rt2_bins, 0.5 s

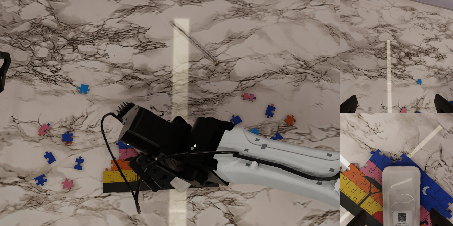R 195 5 43, 23 25 -94, 73 -68 -1, 76. L 309 296 180, 67 -23 -70, -4 -96 27, 94. Camera -2 -4 859, 32 -1 -95, 2 -100 2

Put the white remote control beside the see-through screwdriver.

0 128 128 125 129 129 128 50 128 128 128 128 128 128 0
